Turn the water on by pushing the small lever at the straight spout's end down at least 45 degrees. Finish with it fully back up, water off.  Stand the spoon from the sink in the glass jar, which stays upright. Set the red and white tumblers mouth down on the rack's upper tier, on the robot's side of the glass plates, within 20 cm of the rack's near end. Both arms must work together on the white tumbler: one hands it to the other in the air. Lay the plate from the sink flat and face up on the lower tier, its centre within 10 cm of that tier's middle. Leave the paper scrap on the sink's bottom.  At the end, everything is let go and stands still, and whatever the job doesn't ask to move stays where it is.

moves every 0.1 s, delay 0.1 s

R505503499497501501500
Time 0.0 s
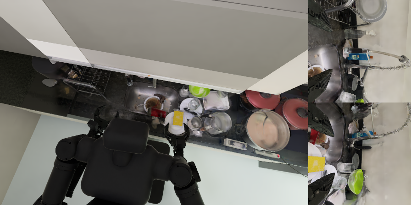C572 R532742295501529596600501499095e551682159 L429739318536522590593499463095e386690183

R509505498494501501500
R519509497487502502483
R527514495481503503483
R531511496480503502472
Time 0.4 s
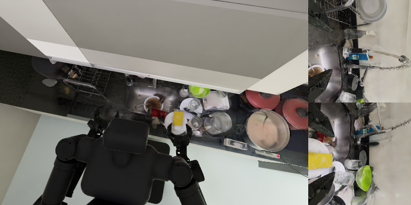C572 R539748293503548588600506494084e556678161 L429739318536522590593499463095e386690183

R534512496479503502479
R536510498479503502474e537501523
R538508501480503501482e546503533
R535508503483502500478
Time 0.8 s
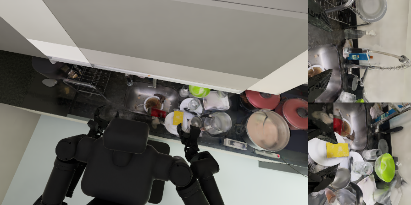C572 R552756288503576565598509485054e567677168 L429739318536522590593499463095e386690183

R532507504486502500485
R522505503490501500488
R515502504494500499493
R506501502
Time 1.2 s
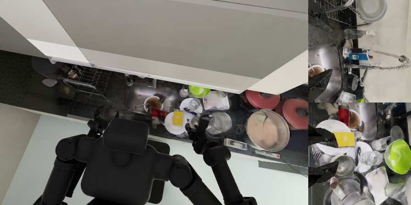C572 R561758288504585553598508481039e578676178 L429739318536522590593499463095e386690183

R502500502
hold
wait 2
R500506503
R499512505
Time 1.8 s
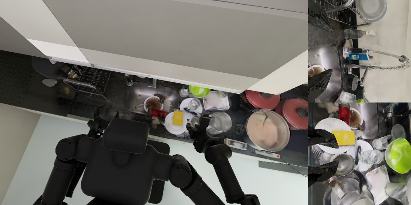C572 R562759289504585552598507481037e581676180 L429739318536522590593499463095e386690183

R499519509
R499521511
R499519510
R499511506
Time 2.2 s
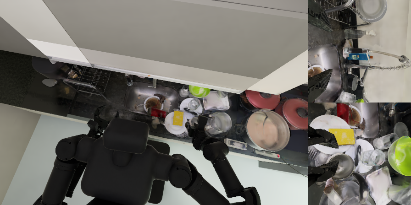C572 R562767293504585552598507481037e584677186 L429739318536522590593499463095e386690183

R500509505
R501509507
R500509506
R500507505
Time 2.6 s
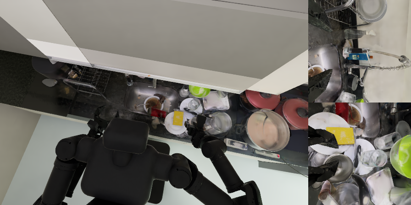C572 R562770295504585552598507481037e587678190 L429739318536522590593499463095e386690183

R501506504
R501504504
R501504504
R501505504
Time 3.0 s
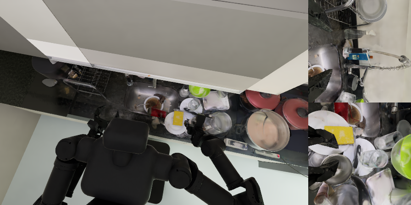C572 R562773296504586552598507481037e588678193 L429739318536522590593499463095e386690183

R501505503
R500502502500500500464
R500500501500500500464
R500500501500500500474
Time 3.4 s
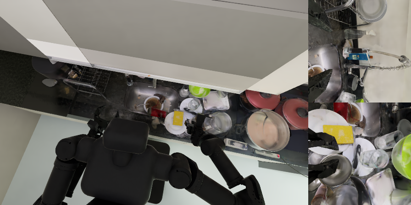C572 R562774297504585552598507481017e589678194 L429739318536522590593499463095e386690183

R500500500500500500493
R500501499500500501494
R500501500500500501494
hold
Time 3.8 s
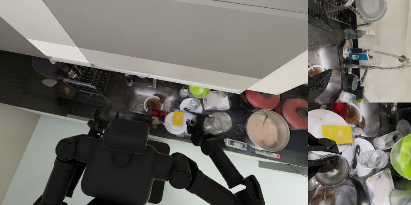C572 R562773298504585552598508481007e589678194 L429739318536522590593499463095e386690183

R500501498
R500501498
R500501498
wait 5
R500495499 L502499499498500497500
R500488499 L505499498496501495500
R499470502 L510497494492502489500e474490508
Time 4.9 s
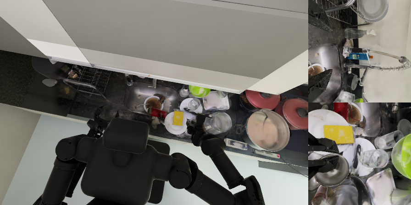C572 R562773296503586551598507481007e589678193 L430739317537523590593495463095e385689183

R499455506 L513495492488502484500e465486511
R496452507505501501494 L518495490487504483500
R494454506507502504494 L518493490487503482500
R486464501510503510494 L517493490486503482500e475490512
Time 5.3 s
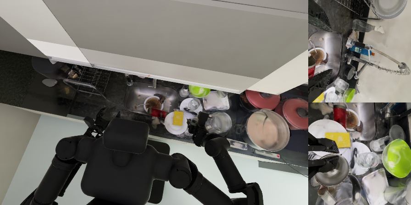C572 R560758296501585552598510480007e585678187 L436738314546528584587466464095e376685186

R482471500514504513494 L516493491486503482500e470490516
R478478495514506516494 L518495490487504482500
R476480495515506517494 L517494490487503482500
R474481496515506517494 L516494491486503482500
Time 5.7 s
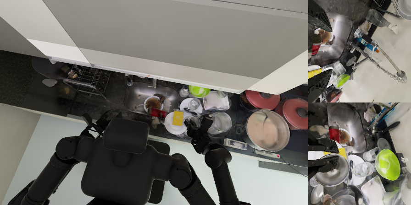C572 R550747295487573567592534480007e570682172 L443735310558530576571436472095e368683191

R472482495515506518494 L516494491487503482500
R470482497514503519494 L516494491487503482500
R468483498513501518494 L516495491486503482500e482502517
R466483502514499517494 L516495492487503482500e483503517
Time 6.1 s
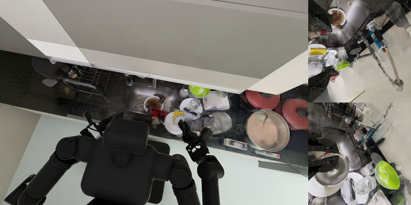C572 R537740293473553581578561487007e550685160 L450733306569527567548413486095e363683195

R462483503513497518494 L516496491487503482500
R459484506513494517494 L517496490486503482500
R456483509513491516494 L517496491486503481500
R453483511513489516494e512522513 L515496492488503483500
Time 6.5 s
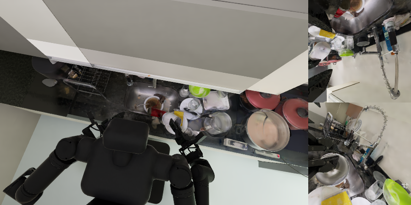C572 R517733294453525585558581507007e542691159 L458730302579518559517402507095e357686201

R451482513514487515494e516528519 L513497493490502486500
R448483512513486515494 L509498495493501491500
R449481514514486515494 L506499496496501494500
R449481514514486515494 L503500498498501497500
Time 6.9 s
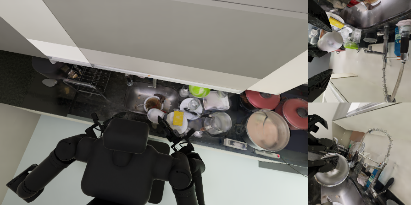C572 R499728297437502578537588528007e545701166 L461729300582513556504402517095e356688204

R449481514514486515494
R455482512513488513494
R462483512512490511494
R475487509508493508494
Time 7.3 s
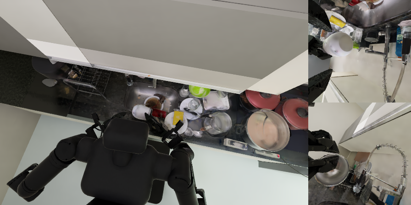C572 R479723300426476563512587548007e544716178 L462729300582512555502402518095e356689205

R485490508506496505494 Le504502496
R495493505504499502494 Le504502496
R499494503e504502504 L499499502
R502495502e505500503
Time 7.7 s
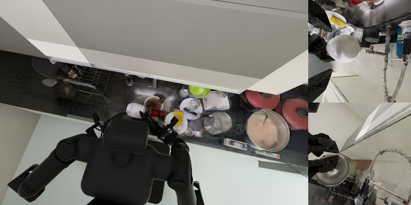C572 R473721302424468557504585553007e542722185 L462729299583512555502402518095e357689204

R501496501
R502496502
R502496502
R501497502
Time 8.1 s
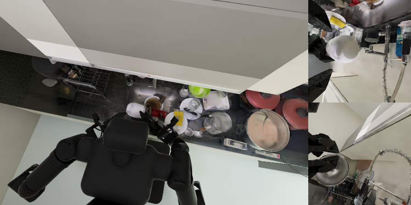C572 R473721302424468557504585553007e543722185 L462729300583512555502402518095e357689204

R501498501
hold
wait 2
L504501501
L508502502500501500500
